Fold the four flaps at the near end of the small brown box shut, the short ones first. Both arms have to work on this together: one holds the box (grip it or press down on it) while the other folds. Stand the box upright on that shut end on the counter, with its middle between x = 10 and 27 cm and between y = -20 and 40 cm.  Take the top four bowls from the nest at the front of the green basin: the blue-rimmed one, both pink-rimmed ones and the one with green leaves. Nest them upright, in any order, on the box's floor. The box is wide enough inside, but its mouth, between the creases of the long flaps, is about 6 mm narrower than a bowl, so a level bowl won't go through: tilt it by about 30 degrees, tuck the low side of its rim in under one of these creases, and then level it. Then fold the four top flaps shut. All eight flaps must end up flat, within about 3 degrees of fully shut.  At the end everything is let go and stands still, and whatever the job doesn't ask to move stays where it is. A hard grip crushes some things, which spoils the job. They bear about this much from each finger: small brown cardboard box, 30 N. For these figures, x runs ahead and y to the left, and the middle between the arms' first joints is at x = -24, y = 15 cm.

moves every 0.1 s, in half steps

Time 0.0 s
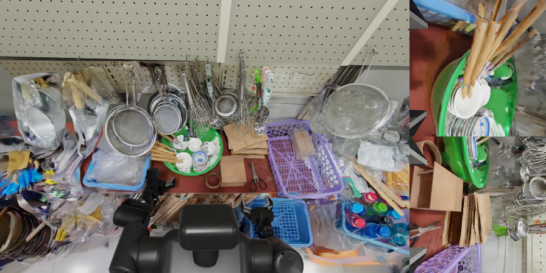C560 R562750314486526596599498515107e575707181 L454758340517562577598496482107e432746225

R503496503492494517500 L532494470514512514487
R504492507483490537500 L562488440530522529487
R509484511483488540500e572494518 L588500413530532532477
R509482511485488538500e588494525 L594504410526534531484
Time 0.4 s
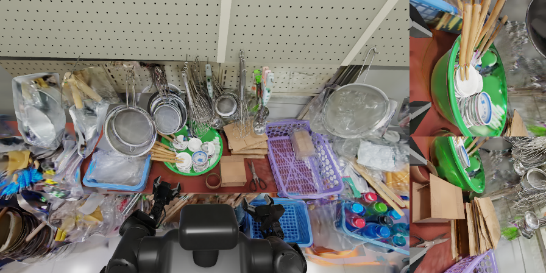C560 R562749315472531591594527520107e582707183 L465754331517546587593522471087e415733212

R507488510482484536500 L592508420527532532480
R509488511482486538500 L593506434529532531487
R513484513483488537500 L596510451529532531483
R513488513483488537500e561504535 L594508466531530531489
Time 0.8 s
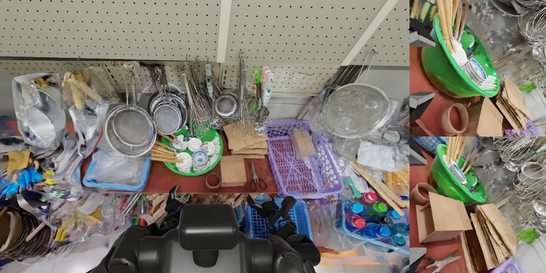C560 R562746317454531583579557523107e595707188 L482754320526531592577551461066e402726217

R513488513482488538500e564500540 L595510481533530532486
R511490511482486538500 L593512491533530532491
R511488511482488538500 L593510496533530532487
R513490513482488538500 L592510498534528534491
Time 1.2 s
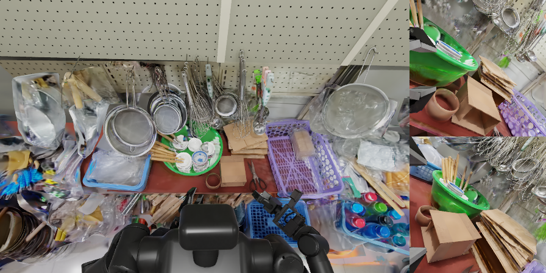C560 R563744318437526574556581519107e607707197 L500756318539516591553577464050e406735229

R511490511483488540500 L591512499536528532488
R511490511482488541500 L591516499533528532492
R510492510481488540500 L588520508531526531491
R509492511481486540500 L585522513531526528494
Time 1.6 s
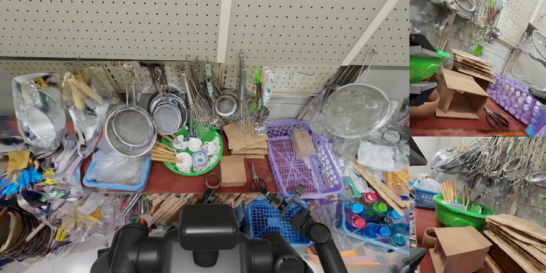C560 R565741320425513565526596511107e617707207 L518759318554506584527593476039e413742239

R507492510481486540500 L581530520530524527495
R509494511482488538500 L578536526527522527500
R507496507486492528500 L575540532526520525500
R504500504492494517500 L572540535526518522500
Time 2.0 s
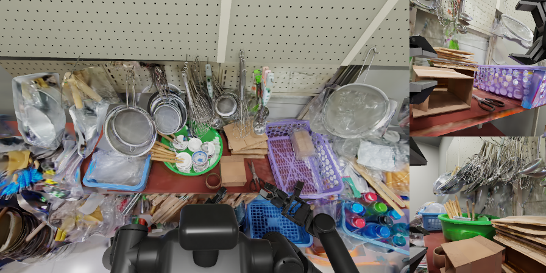C560 R566739322419501558502600501107e623705216 L533767323565501576507599492036e421747250

R501500501496496507500 L553530526520514517500
L536518518511510511500
L517508508506504506500
L507500504
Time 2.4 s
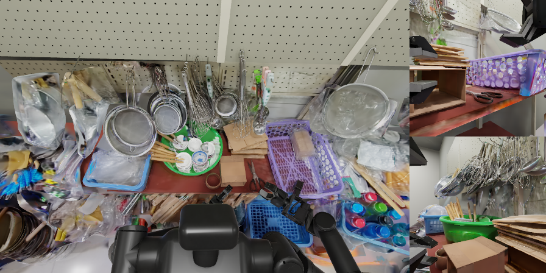C560 R566739322418500557500600500107e624705218 L539771326569500572500600499036e426749256

hold
hold
hold
L524498524500490500493
L549500545500480500493
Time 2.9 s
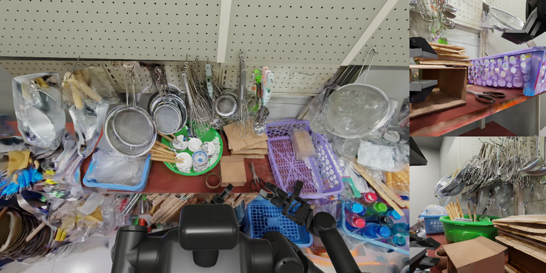C560 R566739322418500557500600500107e624705218 L542771329566501575500600500032e431750256

L563496550501476499487
L557500550500476500490
L541502538500482500491
L526500525500488500500
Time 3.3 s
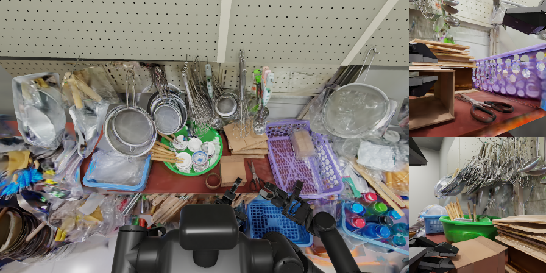C560 R566739322418500557500600500107e624705218 L553770338554500584500600500019e449753257

L510502513500494500488
L504500504500498500488e503498517
L497502503500500500490e495498517
L501498501501502501494
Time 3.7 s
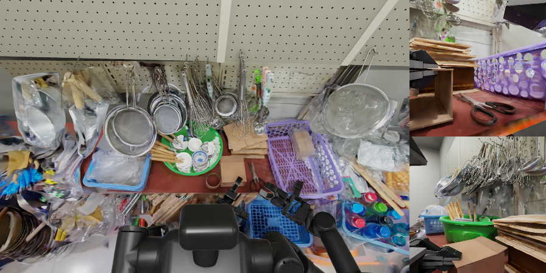C560 R566739322418500557500600500107e624705218 L553771339553500585500600500003e451752259

hold
hold
hold
hold
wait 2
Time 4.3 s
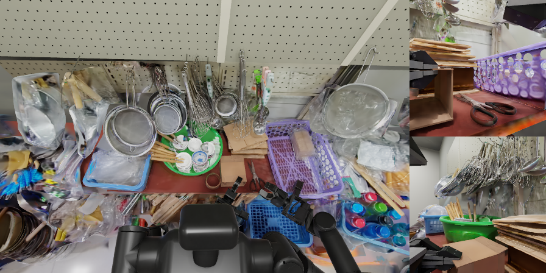C560 R566739322418500557500600500107e624705218 L553770339553500585500600500002e450752260

L510476484500512500498
L521452470500524500498
L514424469501530499498
L504412470501530499498
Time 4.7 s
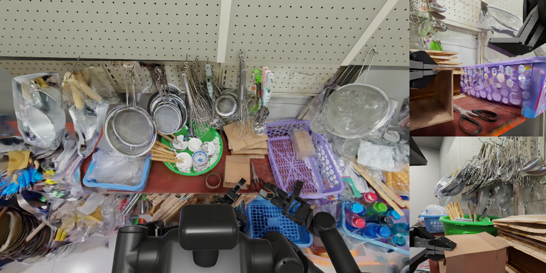C560 R566739322418500557500600500107e624705218 L556761333567501575500600499002e441751264

L488420480503536500498
L480434486501546499498
L467444499503548500498
L467440502504546499498
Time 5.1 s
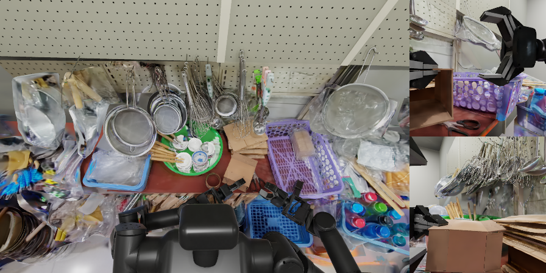C560 R566739322418500557500600500107e624705218 L553749329587502548500600497002e424743276

L467442502506546500498
L469444500506548500498
L469444503504548499498
L468446505504546499498
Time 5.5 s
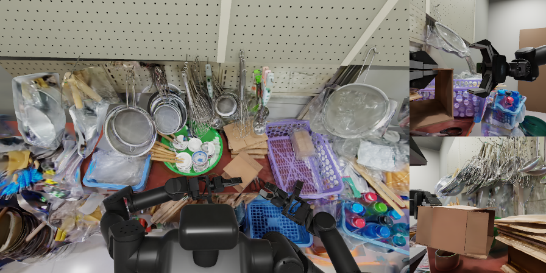C560 R566739322418500557500600500107e624705218 L547738326599500514500600498002e414731290

L469450506504544501498
L469452506504544501498
L477464509503532500498
L487476510503520500498
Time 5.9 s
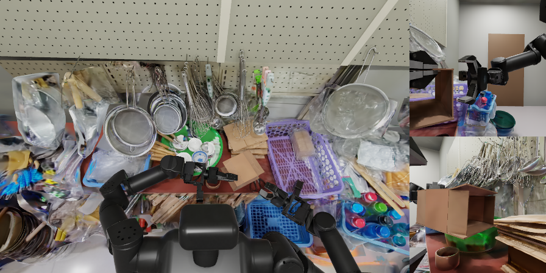C560 R566739322418500557500600500107e624705218 L542730326599500486500600499002e414721301

L496490501500510500498
L500496503
hold
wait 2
R473500519499502504500
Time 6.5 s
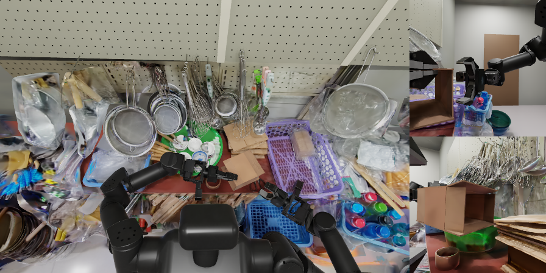C560 R566739323418500558500600500107e625705219 L541729326599500484500600500002e415719303

R445500536496502507500
R430500540497498509500
R431500539497498509500
R449498529499498507500
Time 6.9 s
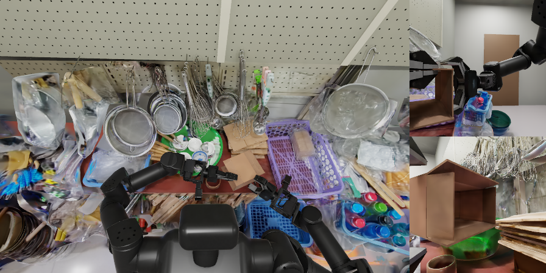C560 R554740330418498558495600497107e625710226 L542729326599500484500600499002e415719303

R465496519
R485498510500500500493
R494500503500500500493
R500500500500500500486
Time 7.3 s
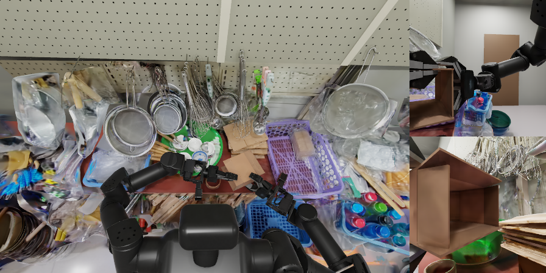C560 R551739332418497557494600497100e625711228 L542729326599500484500600499002e415719303

R500500500500500500486
R500500500500500500486
R500500500500500500486
R500500500500500500493
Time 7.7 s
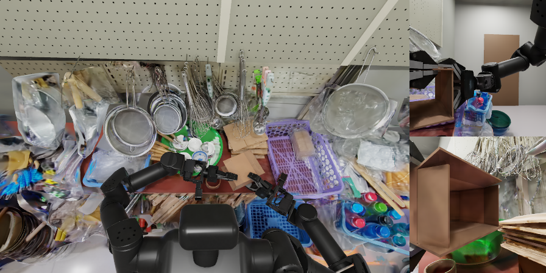C560 R551739332418497557494600497092e625711229 L542729326599500484500600499002e415719303

R500500500500500500493 L499500501500500500520
R500500500500500500493 L496500501500500500520
L492500503501500501515
L487500504
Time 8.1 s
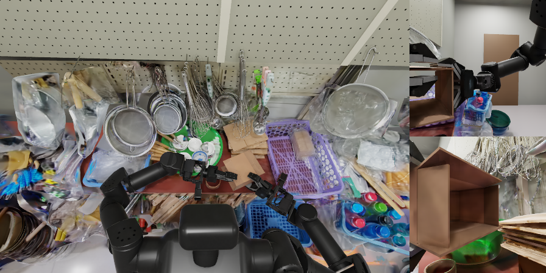C560 R551739332418497557494600497092e625711229 L541730326599500484500600499020e413719302

L458500506500494500500
L428500511500490500500
L452510501500470503493
L494512483500454506493
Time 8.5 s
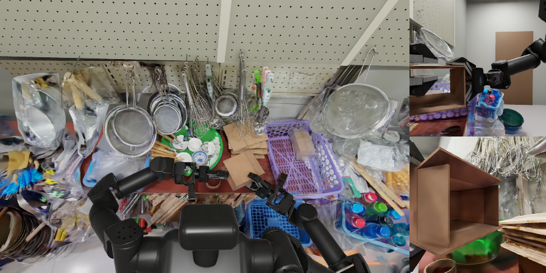C560 R551739332418497557494600497092e625711229 L532731328600502500498600500017e404719294

L512512459497452503489
L511508463497452503493
L514512460496456504493
L516514455496458501500
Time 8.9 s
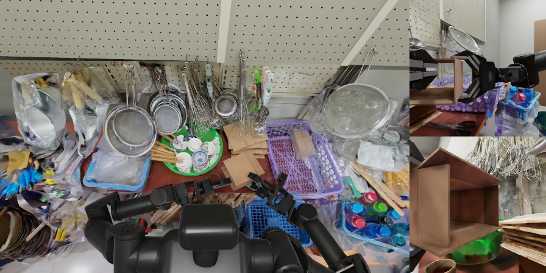C560 R551739332418497557494600497092e625711229 L534733323593506535494600500004e401727279

L526522433496474499495
L537530411496492499500
L546526450
L552516490
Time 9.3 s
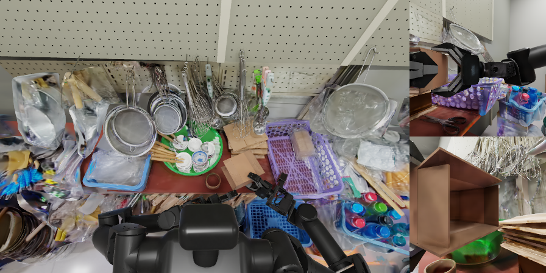C560 R551739332418497557494600497092e625711229 L542738311591506542495600497000e407736272

L520506531
L489502548
L488500555
L501500548e509500514
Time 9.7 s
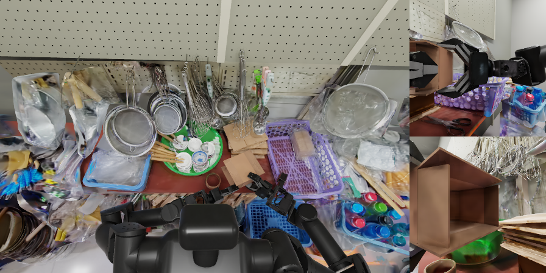C560 R551739332418497557494600497092e625711229 L543739319591506541494600497000e410737276

L519500538e526510514
L527502535
L519500521
L504498510
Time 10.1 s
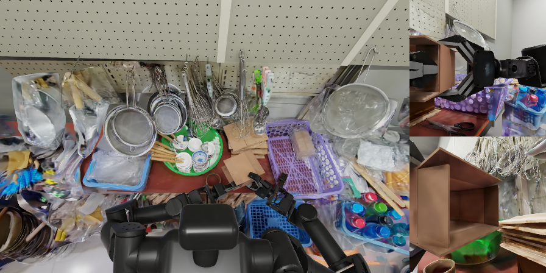C560 R551739332418497558494600497092e625711229 L547739324591506542495600497000e413738278

L463496523
L428494542
L413496563
L420494565
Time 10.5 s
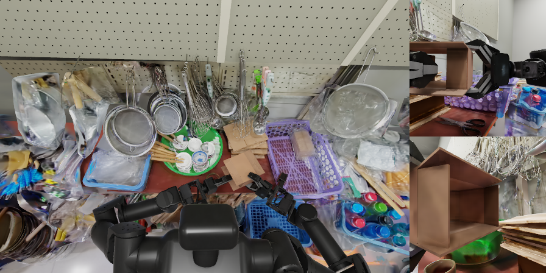C560 R551739332418497557494600497092e625711229 L534739332591506541495600496000e405731279

L434496581
L449498592
L484498577
L513500555
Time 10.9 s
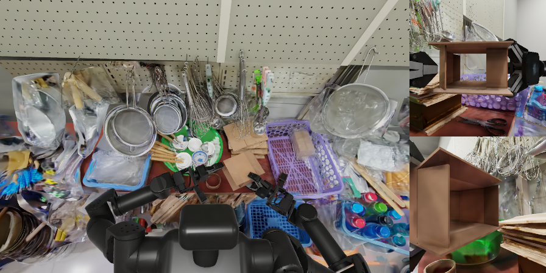C560 R551739332418497557494600497092e625711229 L528739346591506542495600497000e402727283

L535498510
L535500484
L538500484
L538502498
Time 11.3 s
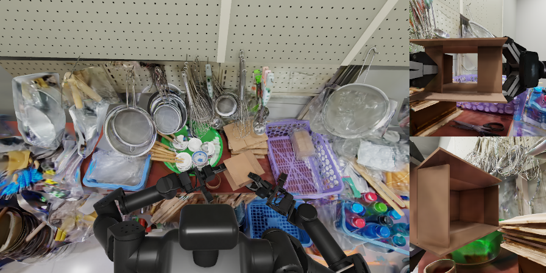C560 R551739332418497557494600497092e625711229 L535739345591506542495600497000e407730285

L523502505
L507500504
L471496472500500500530
L441494443500500500530
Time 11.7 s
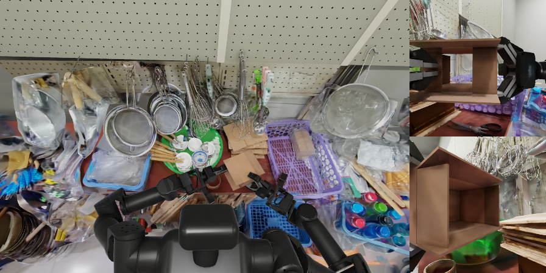C560 R551739332418497557494600497092e625711229 L533738342591506542495600497015e407730284

L460498433499500501540
L495500436499500501540
L514498455500500500540
L515502476500500500540
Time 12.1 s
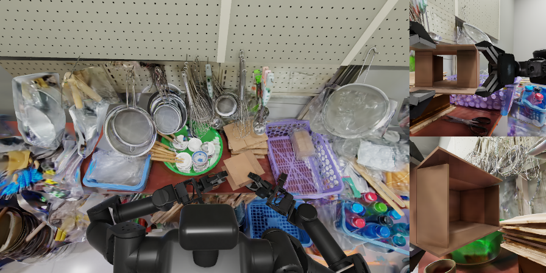C560 R551739332418497557494600497092e625711229 L532738332591506542494600497069e402729278

L510500493500500500540
L503500497500500500530
L499500501500498500516
L499500501500500500505
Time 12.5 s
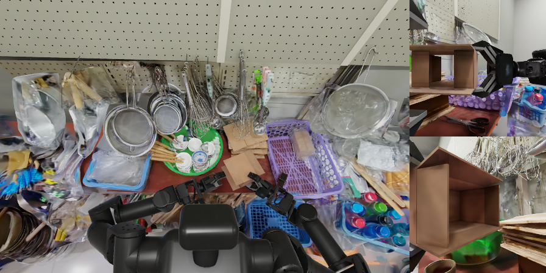C560 R551739332418497557494600497092e625711229 L533738331591506542494600497106e402730277

hold
Le501504493
Le501506493
hold
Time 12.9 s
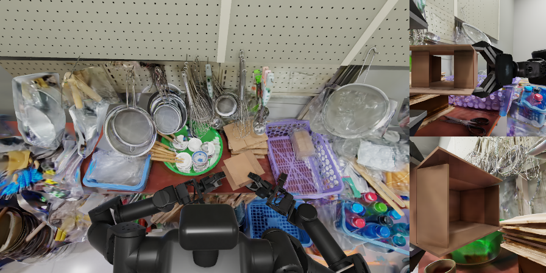C560 R551739332418497557494600497092e625711229 L533738331591506542495600497106e403731277

hold
hold
L517502508
L534502519
L541500521
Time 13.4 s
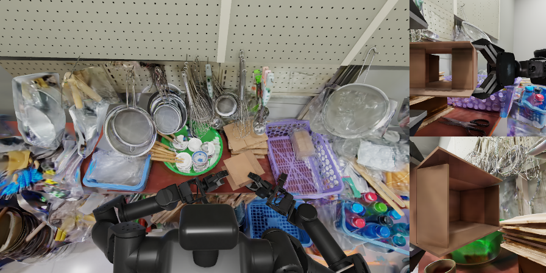C560 R551739332418497557494600497092e625711229 L537739333591506542494600497106e406733279

L540500519
L511500506500500500493
L486498494500500500493
L482500493500500500486
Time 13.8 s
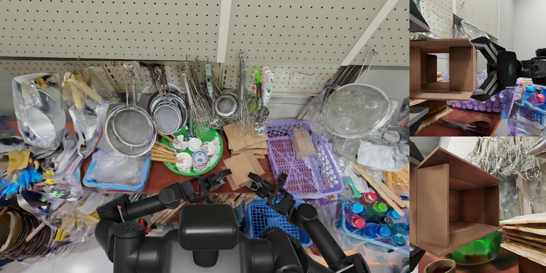C560 R551739332418497557494600497092e625711229 L538739334591507541494600497099e408734280

L490498496499500499486
L500498500499500499486
L507500501500500500486
L513500504500500500486
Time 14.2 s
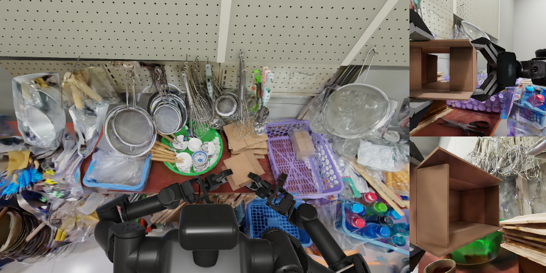C560 R551739332418497557494600497092e625711229 L539739334591506541494600497080e408734280

L516500507500500500486
L514500508500500500486
L514500508500500500486
L509500506500500500486
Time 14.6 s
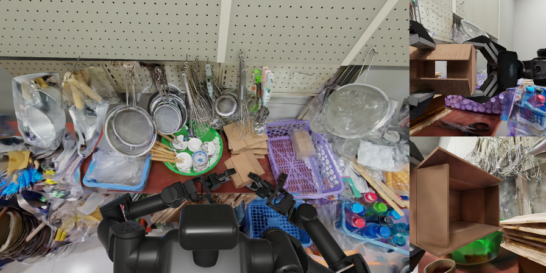C560 R551739332418497557494600497092e625711229 L541739335591506541494600497062e411735282

L504500501500500500486
L500500500500500500486
L500500500500500500486
L500500500500500500486
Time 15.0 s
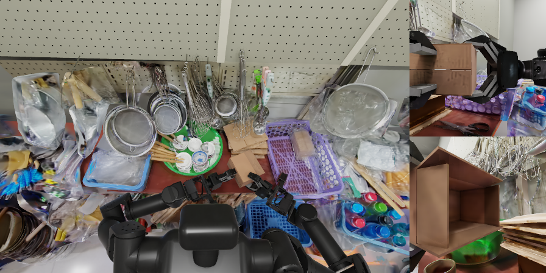C560 R551739332418497557494600497092e625711229 L542739336591507541494600497043e411735282

L500500500500500500486
L500500500500500500486
L500500500500500500489
L500500500500500500494
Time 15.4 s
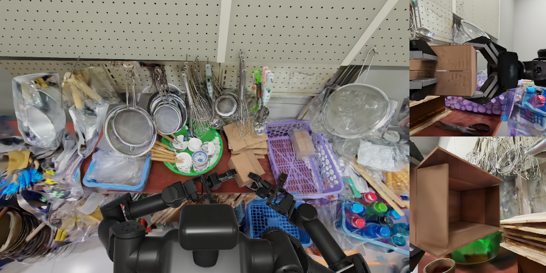C560 R551740332418497558494600497092e625711229 L541739336591506541495600497028e411735282

hold
hold
hold
R499496499 L456498485
R499492499 L411494471
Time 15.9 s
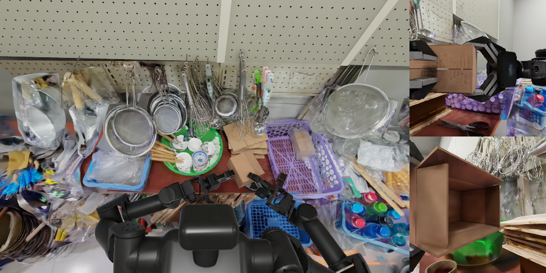C560 R550739332418497557494600497092e625711228 L536739334591506541495600497027e406732279

R506508506507506473490 L388496469
R504522507514510446490 L391494469
R504520507518512436490 L391500471497498497500
R504520507518512436490 L389506473494496497500
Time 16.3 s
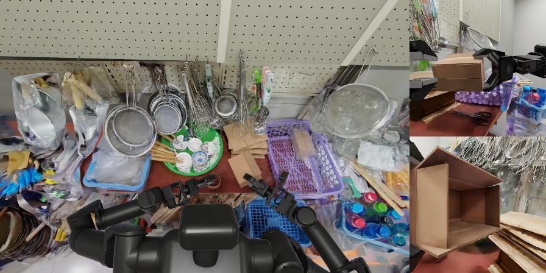C560 R551744333425522562532595506092e625709224 L513738328591505542496600496027e388717269

R504526507518512439490 L388516474491496497500
R503534508518512439490 L389518476491498494500
R501542507516510438490 L389522479490496496500
R499548507515510439490 L388526480490496496500
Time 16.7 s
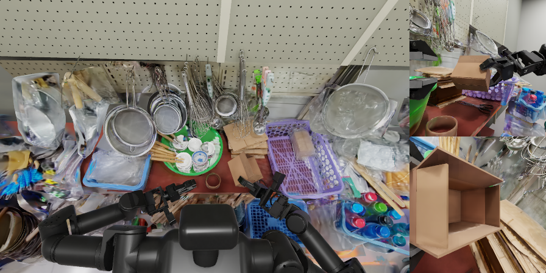C560 R552752335447545572573567512092e623711222 L491741323590503543501599490027e377698261

R499552510516510438490 L389524479490496496500
R496554510518510439490 L391526480489496497500
R494554511516510440490 L422518485491496497500
R493558510515510442490 L446514492496496499500
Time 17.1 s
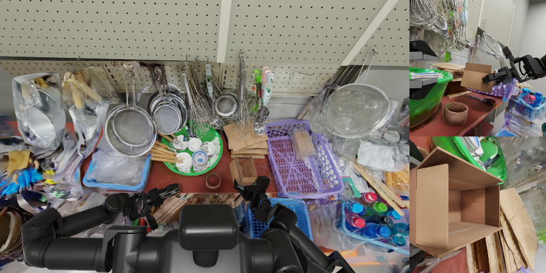C560 R553764337477554581596524511092e619719226 L473745319589503545505599484027e374685258

R493560510512506450490 L477506495
R493564507509506459490 L492504500
R497570506505504477490
R494576500
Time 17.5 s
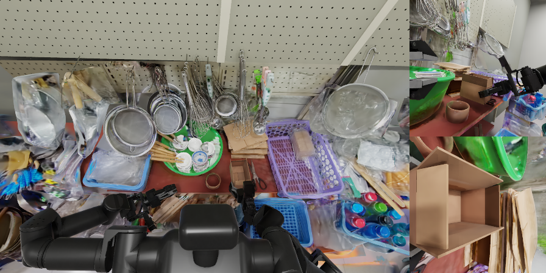C560 R552777338492552585600500510092e613728228 L471746319589503546505598483027e374684257

R503554500
R503530500
R503512503
R503508503
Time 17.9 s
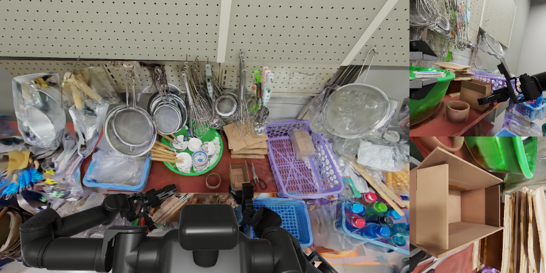C560 R553783337492553585600500509092e610730228 L471746319589503546505598483027e374684257

R503502503501502499514
R501500501501502499513
R501500501501502501510
hold
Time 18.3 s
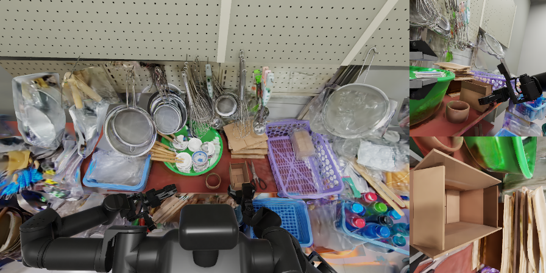C560 R552783338492552585600500509104e610730228 L471746319589503546505598483027e374684257

hold
hold
hold
R503466480487500499500
R502434458473500496500
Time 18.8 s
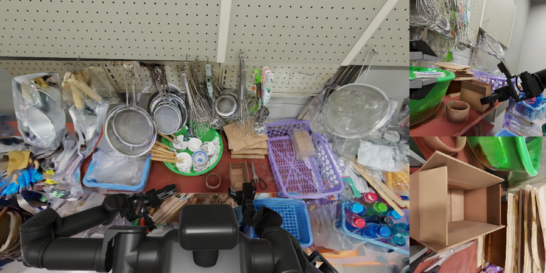C560 R553781334494559580600500508104e612728228 L471746319589503546505598483027e374684257

R502404452470498496500
R504402448469498498500
R505404477470498496460
R504408510470498496460
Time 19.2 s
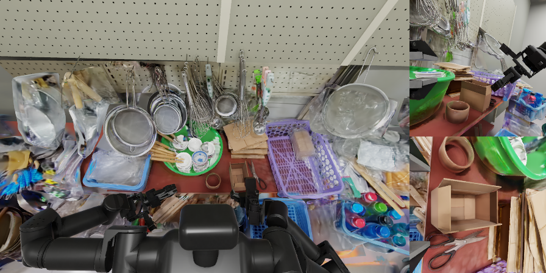C560 R553765324494579561600501508085e617725237 L471746319589503546505598483027e374684257

R501430557472500495460
R498456585469500495460e508484684
R495480596477498497468e504470656
R501500588486500494480
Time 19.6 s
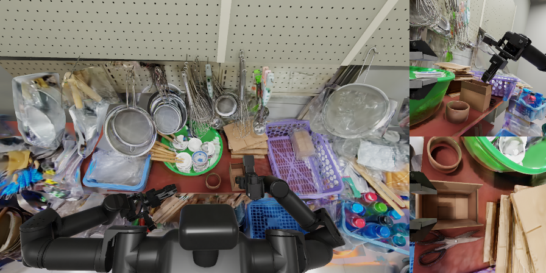C560 R553759337496590544600501508035e617724264 L471746319589503546505598483027e374684257

R496530561491500497504
R493550544499498499508e495492531
R497548523500498500540e506486514
R503532514499500499540
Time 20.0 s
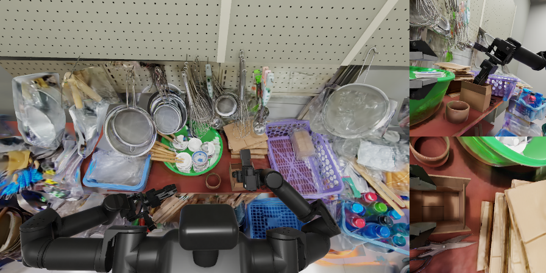C560 R552767345496591542600500509059e616723271 L471746319589503546505598483027e374684257

R501516507500500500533
R499504504500500500515
R501488484500500500462e521472501
R502476469500500500460e532460495
